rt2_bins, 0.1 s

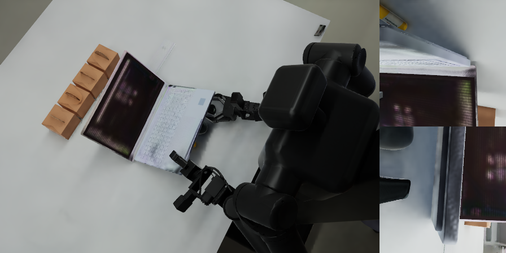R 304 -107 24, 90 25 -36, 27 -96 1, 79. L 294 159 132, 79 -28 -54, 58 8 81, 63. Camera 135 360 1325, 14 -26 -95, -87 -48 0

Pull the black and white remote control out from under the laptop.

0 130 129 127 128 128 128 67 128 128 128 128 128 128 106
